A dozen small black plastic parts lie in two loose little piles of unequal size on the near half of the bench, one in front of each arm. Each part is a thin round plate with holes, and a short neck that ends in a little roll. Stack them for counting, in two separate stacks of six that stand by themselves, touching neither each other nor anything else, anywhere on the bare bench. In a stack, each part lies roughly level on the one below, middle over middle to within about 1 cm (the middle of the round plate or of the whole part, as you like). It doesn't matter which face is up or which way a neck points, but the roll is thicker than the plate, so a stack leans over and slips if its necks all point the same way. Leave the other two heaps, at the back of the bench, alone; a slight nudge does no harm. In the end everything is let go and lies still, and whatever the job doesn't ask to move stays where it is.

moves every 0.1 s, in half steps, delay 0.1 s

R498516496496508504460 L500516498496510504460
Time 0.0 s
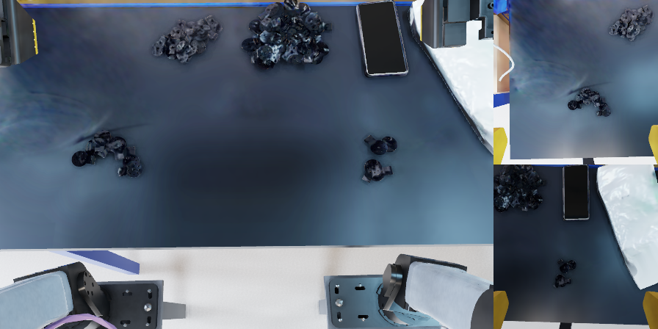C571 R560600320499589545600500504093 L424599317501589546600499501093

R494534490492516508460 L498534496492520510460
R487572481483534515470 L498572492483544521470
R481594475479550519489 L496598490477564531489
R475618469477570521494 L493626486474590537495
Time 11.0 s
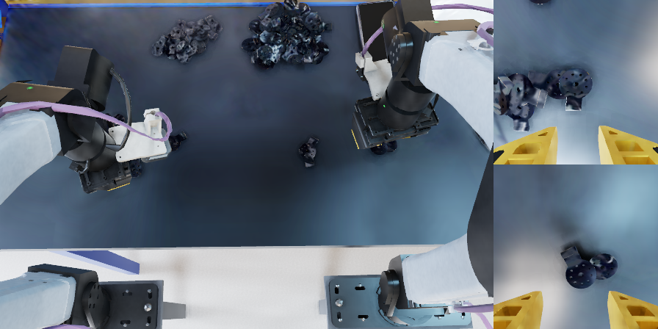C571 R550666314501600499596500529042 L442667301499600509529509405023

R504490494502490502500 L488488511506516506500
R502488496 L490488510506508504500
R502488496 L490488506504506504500
R502486498 L490488506504504504500
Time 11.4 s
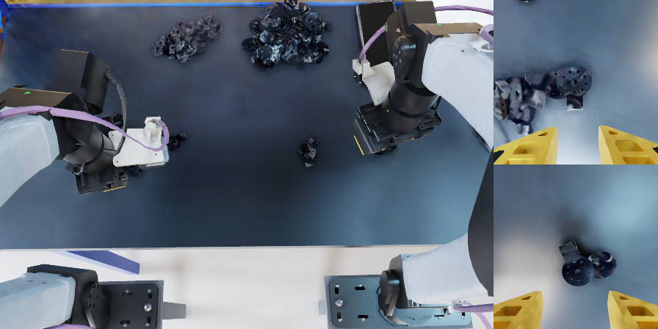C571 R551666313501600498594500534042 L442667302499599510523510403023

R502486498 L490488506
R500490498 L492490504
R498496496 L496492504
R498500494 L498494502
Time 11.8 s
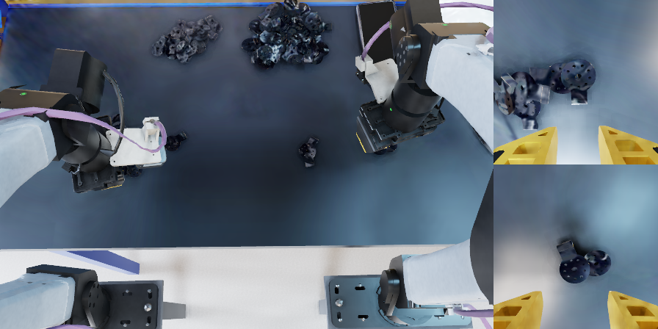C571 R551665314501600501594499534042 L441666303498599512521512403023

R498500494 L500496502
R498500494 L500496502
R500500494 L500496502
hold
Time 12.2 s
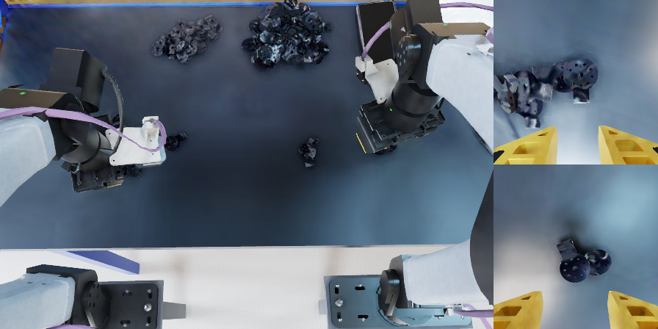C571 R551665313501600500594499534042 L440665303497599513521513403023

hold
L500500496
hold
hold
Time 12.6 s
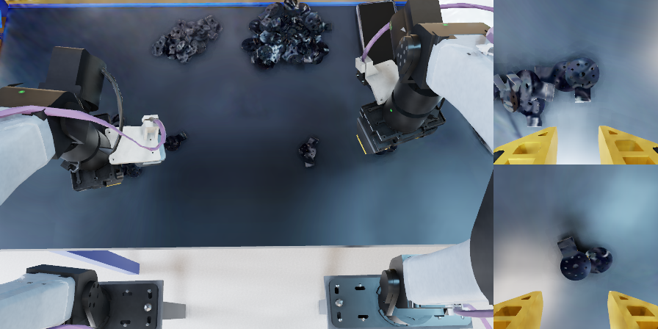C571 R551665313501600499594500534042 L440665303497599512521513403023

hold
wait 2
R498520500500498500500 L500522500502498500500
R498540500500496500500 L500544500502494500500
R498544504 L500554500
